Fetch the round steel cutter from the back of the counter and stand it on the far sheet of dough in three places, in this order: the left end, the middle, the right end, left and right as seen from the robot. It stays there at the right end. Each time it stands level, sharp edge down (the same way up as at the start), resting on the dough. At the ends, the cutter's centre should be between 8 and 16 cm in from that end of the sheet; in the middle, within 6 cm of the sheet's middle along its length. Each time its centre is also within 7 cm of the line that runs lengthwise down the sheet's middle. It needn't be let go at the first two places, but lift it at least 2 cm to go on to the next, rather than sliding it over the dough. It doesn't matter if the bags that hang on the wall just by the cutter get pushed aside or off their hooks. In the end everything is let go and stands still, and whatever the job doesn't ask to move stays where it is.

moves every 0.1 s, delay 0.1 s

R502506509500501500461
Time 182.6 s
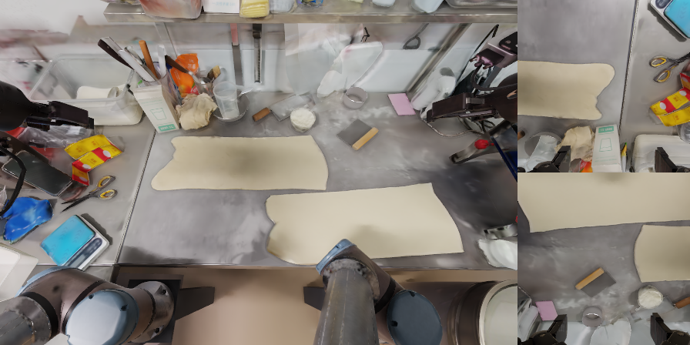C563 R599587328501588548400501500087 L400590325499589545400500497087

R503512518501502500461
R507523535501504500461
R509533548502505500490
R512545566502507500474
R514554579503509500490
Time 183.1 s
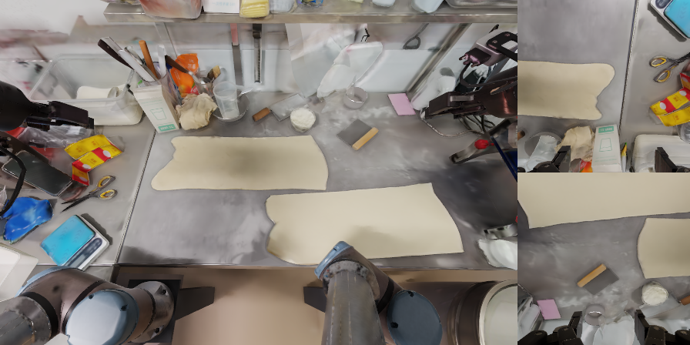C563 R600591335502587549400501503053 L400590325499589545400500497087

R516561589503510499500
R516566594503511499500
R517569597503511499500
R517571598504511500500
R517572598504511500500
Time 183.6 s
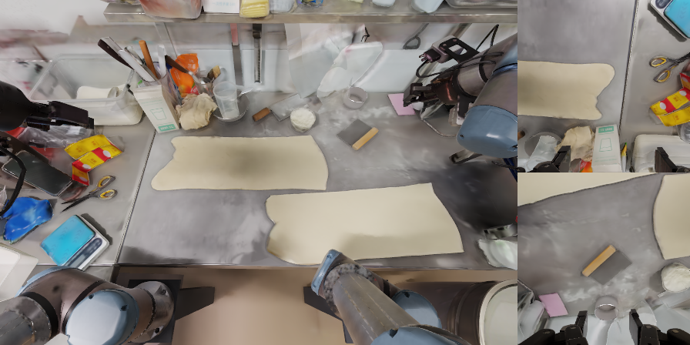C563 R606609361508585551401501513047 L400590325499589545400500497087

R518572598504511500500
R519570598504511499500
R520570598504511499500
R521572597504511499500
R521573596504511499500
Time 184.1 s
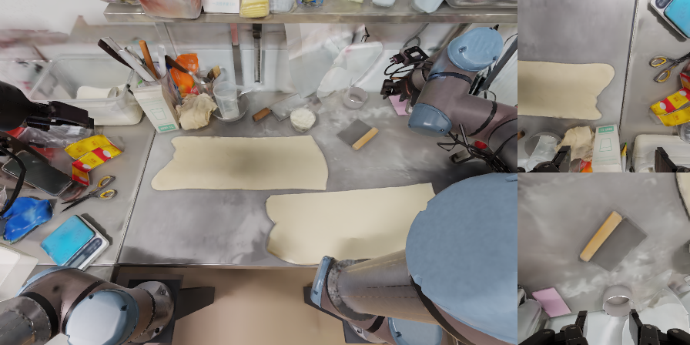C563 R611630390514584553403501525047 L400590325499589545400500497087

R522575595504512499500
R522577593504512499500
R521573584504511499500
R520569574504510499500
R517558559503508499500
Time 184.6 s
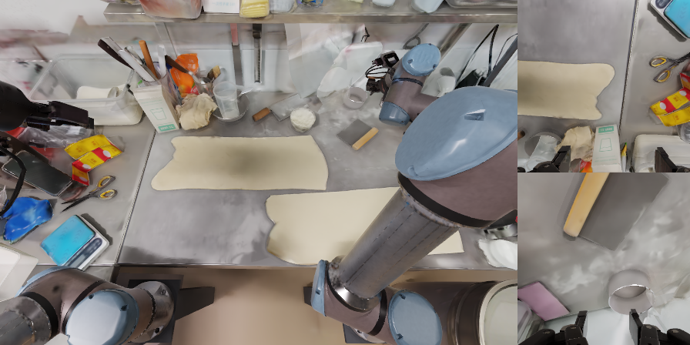C563 R618653418521582554407501536047 L400590325499589545400500497087

R514548546503506499500
R510533531502504500500
R506520519
R504511511
R502504506
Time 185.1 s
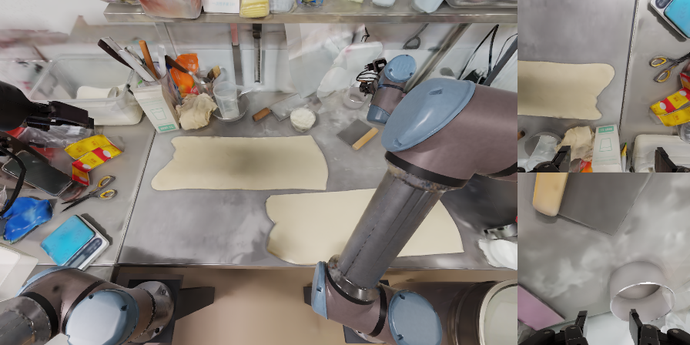C563 R622666431525580554409500542047 L400590325499589545400500497087

R501501504
R501500503
R500499502
hold
hold
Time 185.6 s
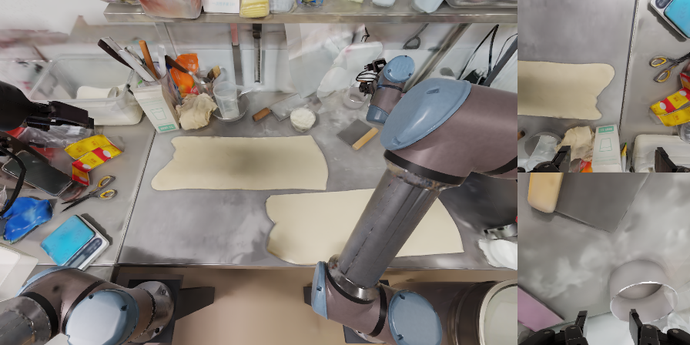C563 R622667432525580554409500542047 L400590325499589545400500497087

R500508505
R502517509
R505529517
R509538524
R511540526
R511540526
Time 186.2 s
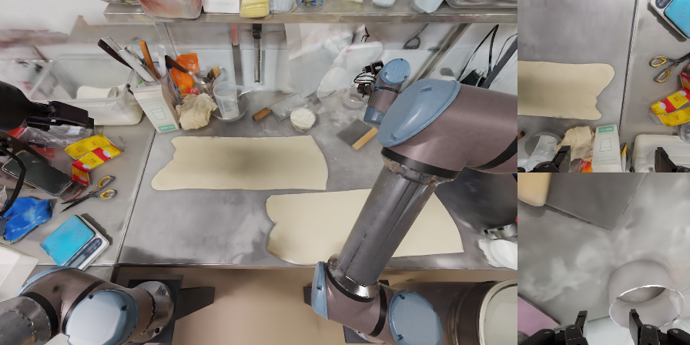C563 R623673436525580555409500542047 L400590325499589545400500497087

R510534522
R508528517
R506519511
R505512506
R503507503
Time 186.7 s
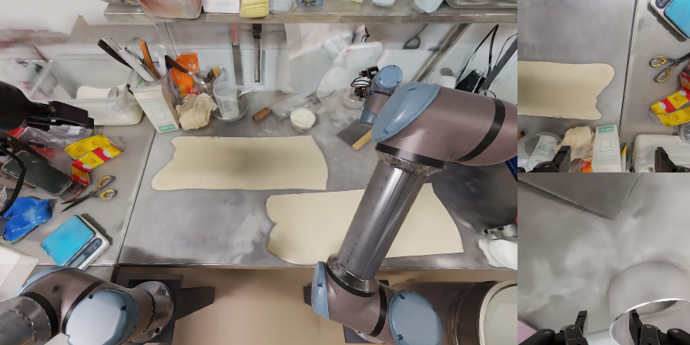C563 R626682442525580555409500542047 L400590325499589545400500497087

R502503501
hold
hold
hold
hold
R499499499500500500460
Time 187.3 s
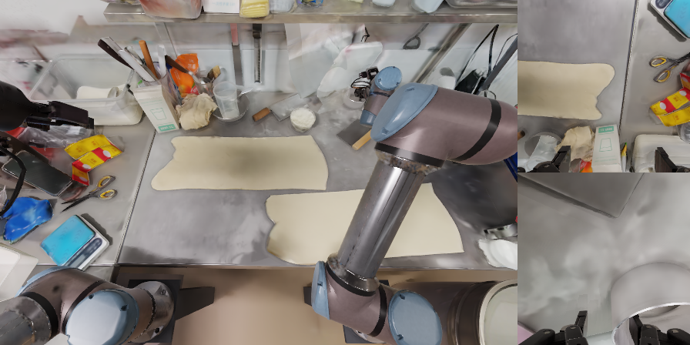C563 R627684443525580554409500542047 L400590325499589545400500497087

R499499499500500500460
R499500500500500500460
hold
R499500500500500500466
R500499500500500500481
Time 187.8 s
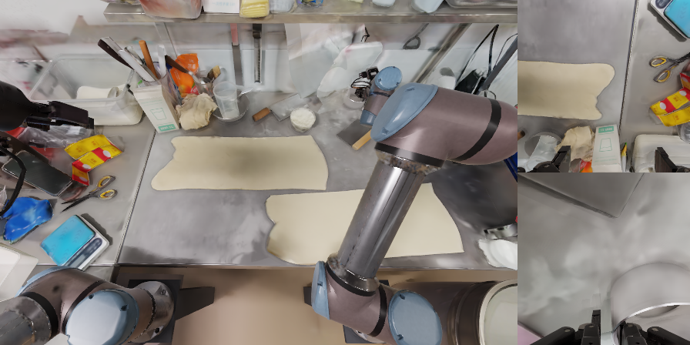C563 R627684443525580554409500542013 L400590325499589545400500497087

R500499500500500500492
R500499500500500500492
R499497492500500500493
R499495485500500500493
R498489472500500500493
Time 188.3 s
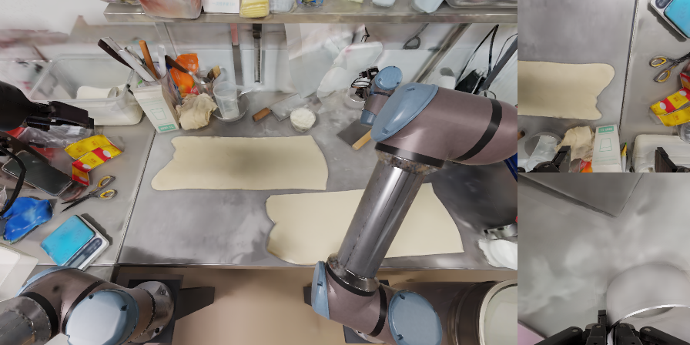C563 R626683442525580555409500542007 L400590325499589545400500497087

R498483462
R496472450
R494462440
R491456439
R490452439
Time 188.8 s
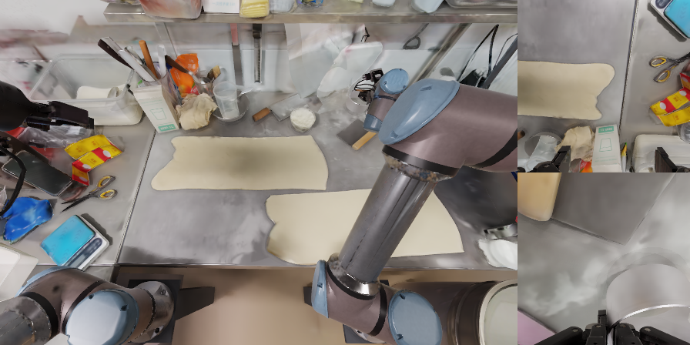C563 R625676430525580555409500542007 L400590325499589545400500497087

R490455448
R490460456
R493472469
R495483480
R498491489
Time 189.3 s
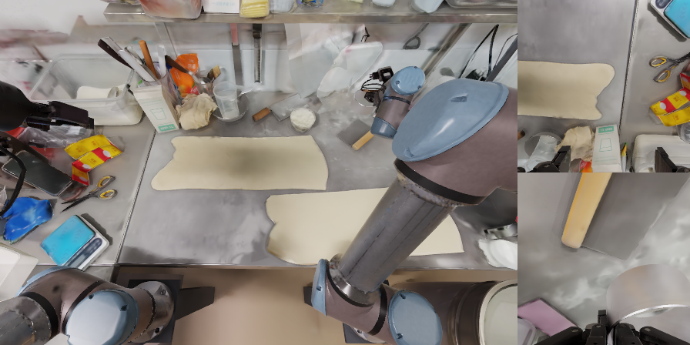C563 R622664416525580555409500542007 L400590325499589545400500497087

R499496494
R500499497
hold
hold
R495497493
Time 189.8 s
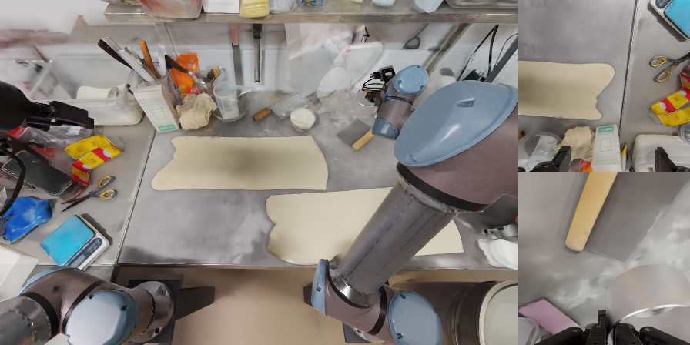C563 R622662414525580555409500542007 L400590325499589545400500497087

R488493485500499500493
R473486473500497500493
R460481462500496500493
R440479453500494500493
R425478446500494500493
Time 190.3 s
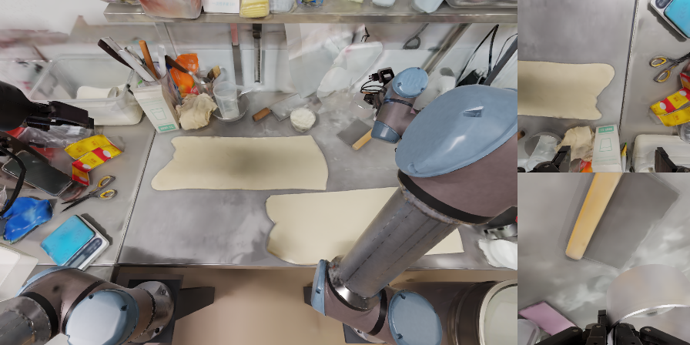C563 R616659408524580555409500541007 L400590325499589545400500497087

R411481444500493500493
R403483444500493500493
R396487447500493500493
R393491450500493500493
R390494454500493500493
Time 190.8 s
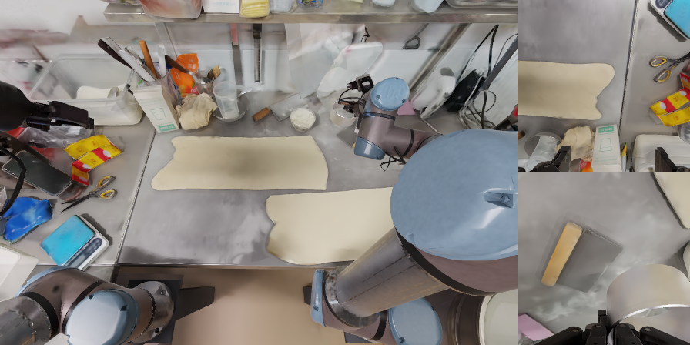C563 R590653392520580556406500534007 L400590325499589545400500497087

R388497457500493500493
R387499461500493500493
R386500463500493500493
R385502466500493500493
R384503467500493500493
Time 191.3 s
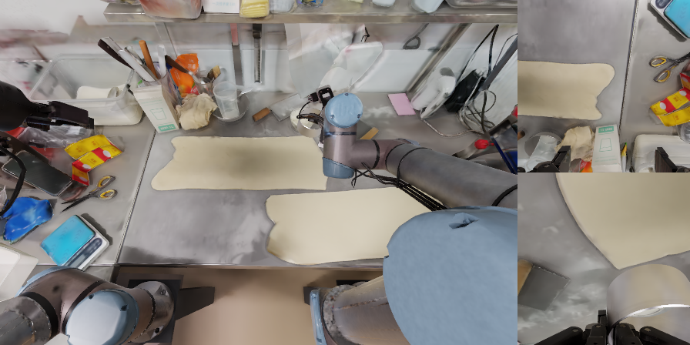C563 R556652379516580558404500527006 L400590325499589545400500497087

R383505469500492500493
R383506472501492500493
R382507476501492500493
R381508477501493500493
R381510479501493500493
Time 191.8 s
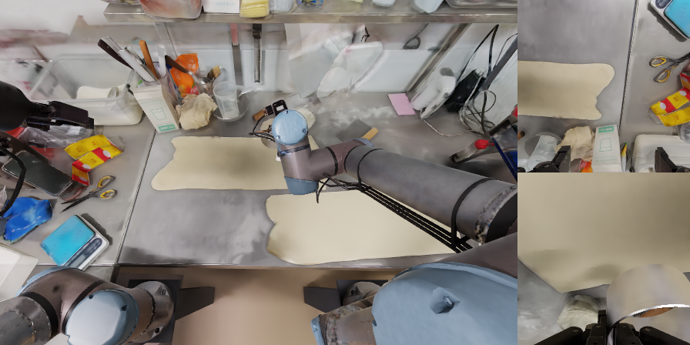C563 R522654370511580559402500519006 L400590325499589545400500497087

R381512480501493500493
R380515481501493500493
R380517482500493500493
R380521484500493500493
R381525485500492500493
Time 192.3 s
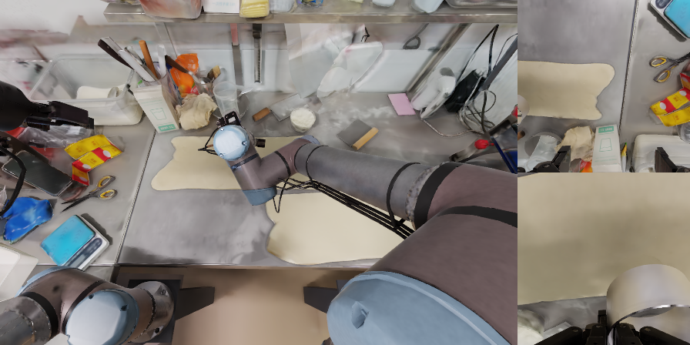C563 R487658364507580559401500512006 L400590325499589545400500497087

R383533487500492500493
R385540488501492500493
R400546490501493500493
R414550492501494500493
R437547495501495500493
